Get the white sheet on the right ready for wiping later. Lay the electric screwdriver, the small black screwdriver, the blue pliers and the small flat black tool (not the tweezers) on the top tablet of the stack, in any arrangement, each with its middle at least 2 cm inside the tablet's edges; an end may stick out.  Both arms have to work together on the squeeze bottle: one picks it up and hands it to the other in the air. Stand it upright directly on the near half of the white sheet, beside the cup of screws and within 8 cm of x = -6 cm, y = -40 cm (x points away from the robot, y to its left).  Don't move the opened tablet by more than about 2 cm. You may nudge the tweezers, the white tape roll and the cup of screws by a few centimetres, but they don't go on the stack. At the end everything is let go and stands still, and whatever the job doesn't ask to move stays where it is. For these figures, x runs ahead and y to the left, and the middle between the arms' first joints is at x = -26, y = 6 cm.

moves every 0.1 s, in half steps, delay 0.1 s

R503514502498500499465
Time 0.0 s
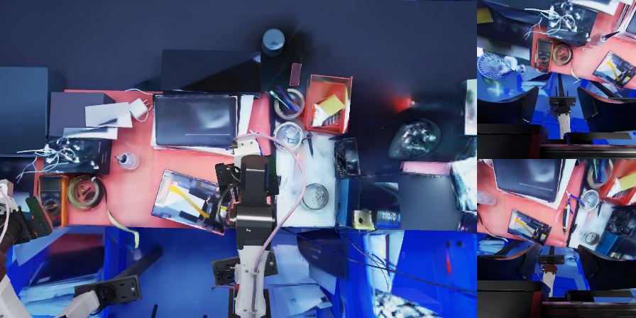C585 R507745259491588547598500519080 L371745233491588547598499521087

R506530502496502499465
R511554505494502498479
R516564509496502499500
R524578512498504499500
R529584515499504497500
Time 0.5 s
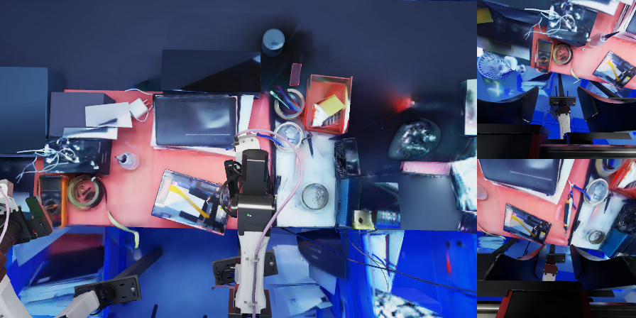C585 R508759259492593537599502517053 L371745233491588547598499521087

R532600520501502496500
R533610526499502494500
R533612530499502494500
R532608534501502496500
R529600539501502496500
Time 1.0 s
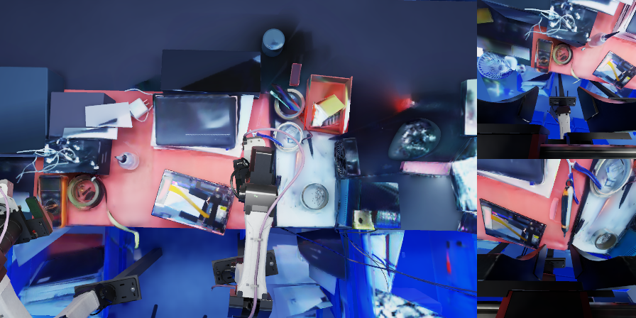C585 R513782260493595529599502514053 L371745233491588547598499521087

R524596539
R518578537505500496500
R515564535508498496500
R514548532508500496500
R513540526505500496500
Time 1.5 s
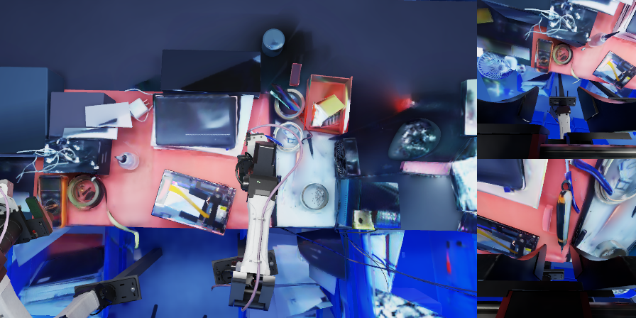C585 R515799265494596529599502514053 L371745233491588547598499521087

R511528520
R511524512
R508516506
R507512500
R508510498
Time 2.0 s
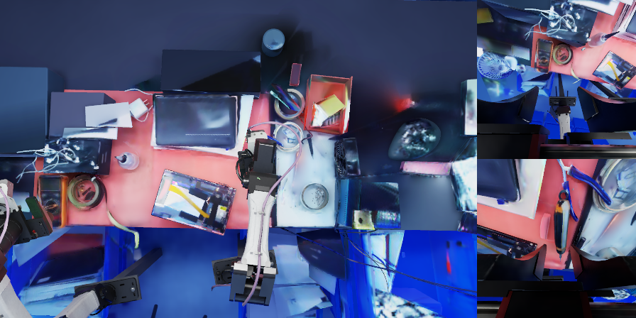C585 R516801267495595531599501514053 L371745233491588547598499521087

R508510496
R508510496
R508510496
R506510495
R503506495
hold
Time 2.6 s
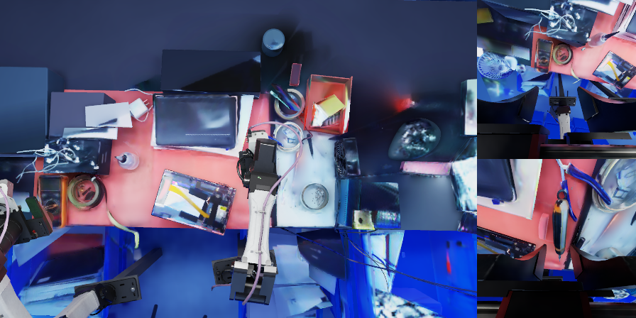C585 R516803266496595529599500514053 L371745233491588547598499521087

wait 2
R501506503
R502512504
R502514504
R502516504
R501514506
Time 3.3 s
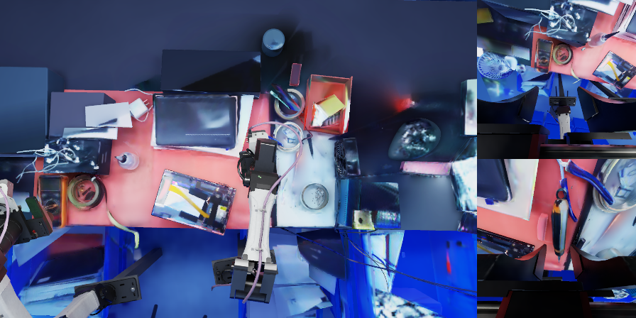C585 R517805267496596529599500514053 L371745233491588547598499521087

R503514507
R503514507
R503516507
R500514507
R500514507
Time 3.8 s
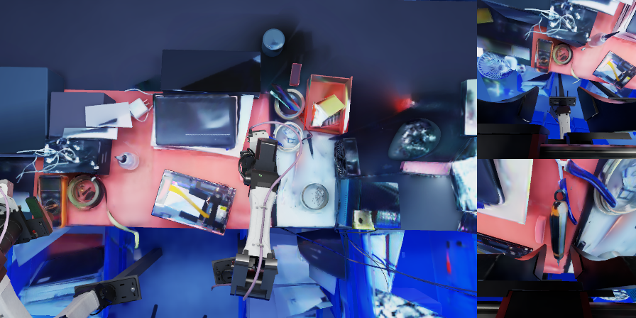C585 R517808267496596529599500514053 L371745233491588547598499521087

R500514507
R499514504
R501516503
R501516503
R501514506
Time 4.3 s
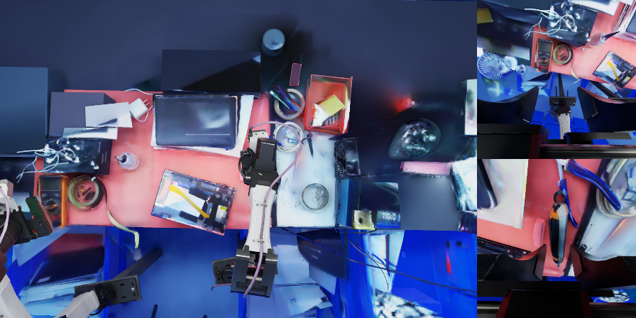C585 R518811268496596529599500514053 L371745233491588547598499521087

R499516504
R499516504
R499516504
R499516504
R499516504
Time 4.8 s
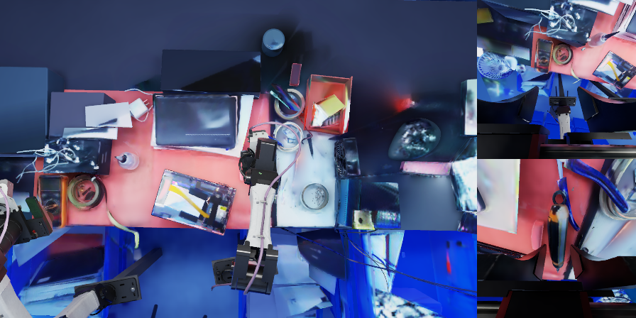C585 R518814268496596529599500514053 L371745233491588547598499521087

R499514502
R499516502
R498516503
R498516503
R501518503
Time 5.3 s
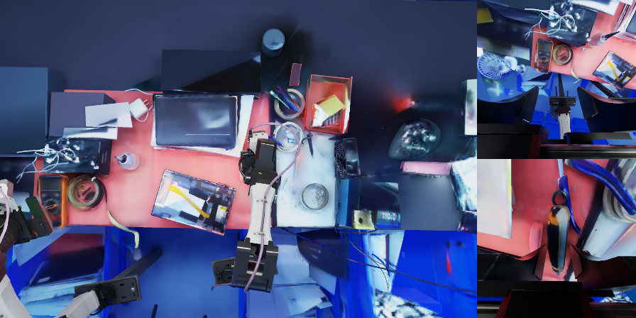C585 R518816268496596529599500514053 L371745233491588547598499521087

R500500500
hold
R500498500
R498498499
R498496499
R498496499
R498496499500500500460
R498496499500500500460
R499494497500500500464
R501490498500500500465
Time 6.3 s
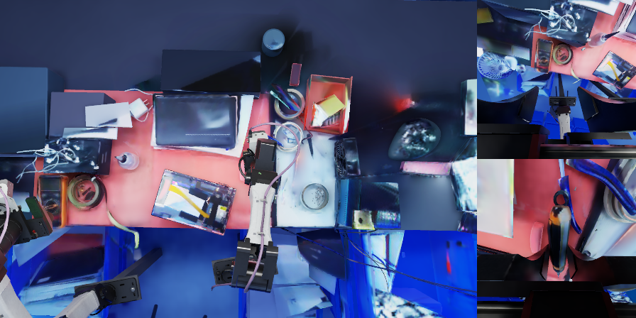C585 R517816268495596529599500514037 L371745233491588547598499521087

R501490498500500500464
R501490498500500500464
R501490498
R501490498
R501492498
R501492498
R500490500
R501492503
R501492503
R501492503
R501492503
R501492503
R501492503
R499492504
R498492506
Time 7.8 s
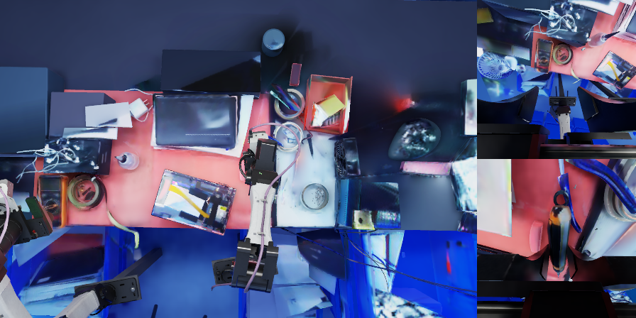C585 R518816267495596528599501514037 L371745233491588547598499521087

R498492506
R500494507
R499494509
R499494509
R500494507
R498494506
R498496506
